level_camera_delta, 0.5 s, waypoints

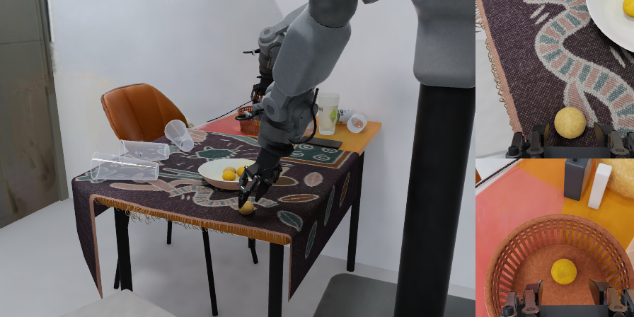R 94 415 1847, -10 87 47, 98 0 20, 54. L 27 458 1063, -30 90 32, 73 0 69, 54. Camera 493, 0 31 95, 100 0 0

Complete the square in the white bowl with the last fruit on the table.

R500500500500500500501 L496514502500500499476
